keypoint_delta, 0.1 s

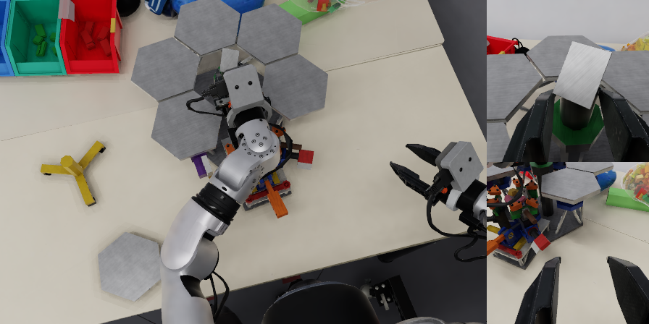R 250 723 242, -67 38 64, 70 0 72, 37. L -22 732 397, -29 25 92, 95 -2 30, 33. Camera 929, 0 95 31, 100 0 0

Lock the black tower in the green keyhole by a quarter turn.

R500500500503500503497500497 L482499496505501494567499521
